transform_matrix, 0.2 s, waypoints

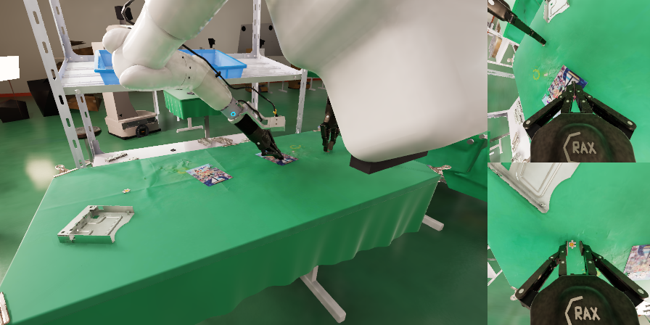R 349 -385 20, -1 0 -100, -11 99 0, 28. L 352 -144 22, -2 -70 -71, -69 52 -50, 0. Camera -345 385 381, 81 -43 -40, -47 -88 0
right matrix: -0.994 -0.112 -0.011 0.349 -0.112 0.994 0.003 -0.385 0.011 0.005 -1.000 0.020; gripper: 0.028
left matrix: -0.720 -0.694 -0.023 0.352 -0.482 0.523 -0.703 -0.144 0.499 -0.495 -0.711 0.022; gripper: 0.000

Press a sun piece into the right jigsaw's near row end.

right matrix: -0.994 -0.113 0.000 0.354 -0.113 0.994 0.009 -0.387 -0.001 0.009 -1.000 0.021; gripper: 0.030
left matrix: -0.719 -0.695 -0.024 0.350 -0.482 0.523 -0.703 -0.148 0.501 -0.494 -0.711 0.021
